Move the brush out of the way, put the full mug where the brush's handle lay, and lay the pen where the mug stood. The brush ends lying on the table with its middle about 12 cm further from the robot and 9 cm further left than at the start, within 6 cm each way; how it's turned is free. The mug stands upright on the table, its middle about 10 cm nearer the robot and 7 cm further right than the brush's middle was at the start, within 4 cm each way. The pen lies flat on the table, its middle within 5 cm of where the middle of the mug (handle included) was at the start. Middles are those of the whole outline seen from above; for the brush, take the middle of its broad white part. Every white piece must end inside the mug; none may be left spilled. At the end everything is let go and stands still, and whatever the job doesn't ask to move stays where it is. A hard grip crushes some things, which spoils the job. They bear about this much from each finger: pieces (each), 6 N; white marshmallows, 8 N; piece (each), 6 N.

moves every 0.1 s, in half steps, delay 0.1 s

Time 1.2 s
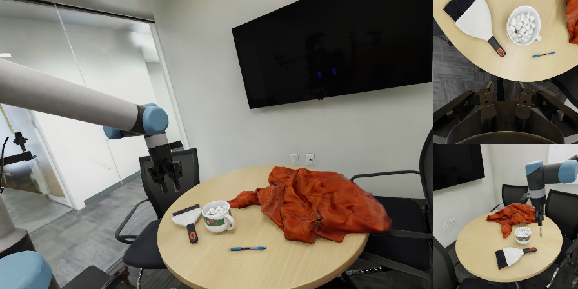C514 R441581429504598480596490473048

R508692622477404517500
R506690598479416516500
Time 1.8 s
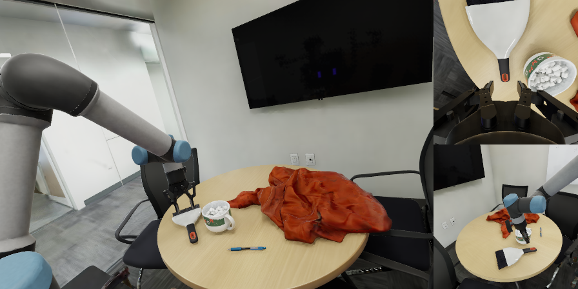C514 R442610446508596472598498521048

R499558504497490503500
R497532501
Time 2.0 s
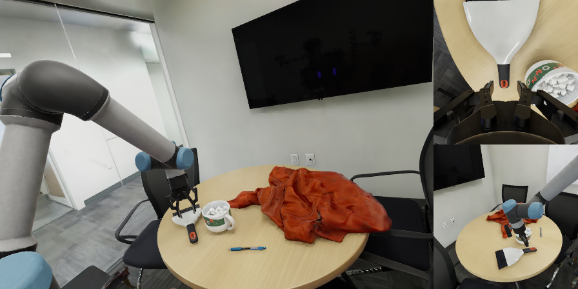C514 R442617447508595471597500526048

R498518499
R498510499
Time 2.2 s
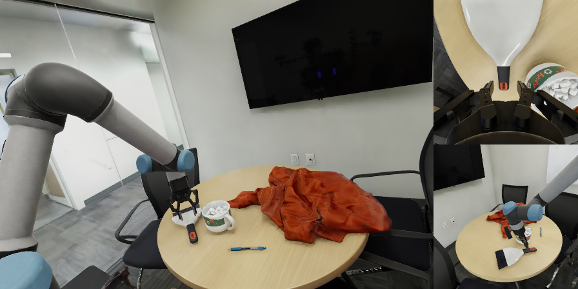C514 R442618447508595471596500527048

R498508499
R499506497
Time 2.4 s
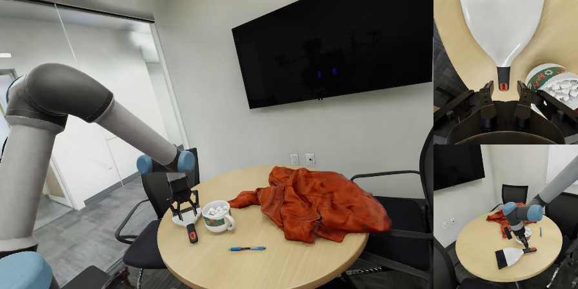C514 R442619447508595471596500527048

R499504497
hold
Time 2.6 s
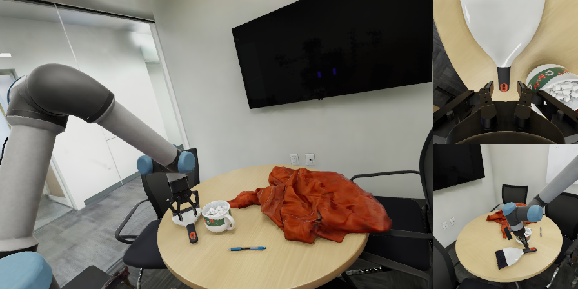C514 R442619447508595470596500527048

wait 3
R497514503
R494528506
R490550509
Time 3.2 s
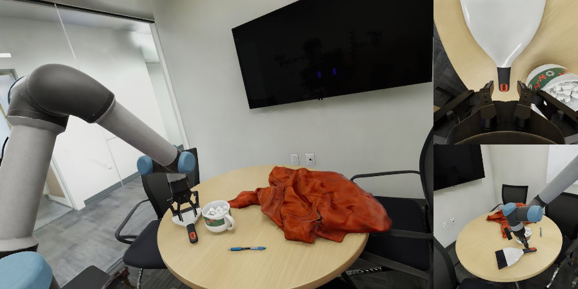C514 R442620447508595470596501527048

R489568513
R491572514
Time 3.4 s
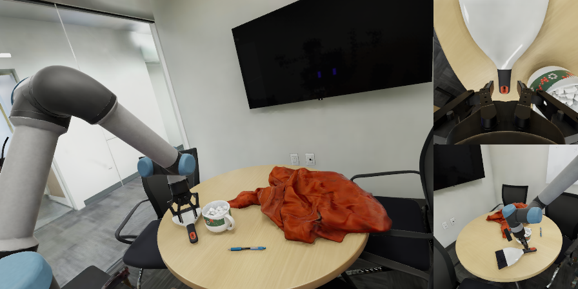C514 R441623447508595470596501527048

R493570513
R497556509
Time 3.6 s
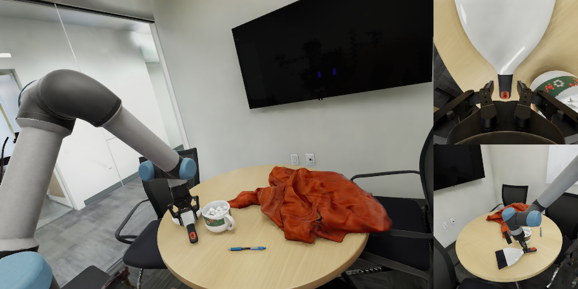C514 R440628448508595470596501527048

R498542506
R501528504
